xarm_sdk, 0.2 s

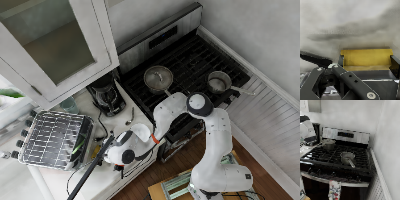R 379 524 18, 42 51 -75, -75 67 3, 73. Camera 50 316 1198, 41 -16 -90, -37 -93 0
arm.set_servo_cartesian([378.8, 523.7, 18.2, 177.9, 41.4, -133.1])
arm.set_gripper_position(706)

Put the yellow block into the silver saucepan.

arm.set_servo_cartesian([382.8, 458.4, 59.9, 180.5, 41.1, -128.5])
arm.set_gripper_position(316)
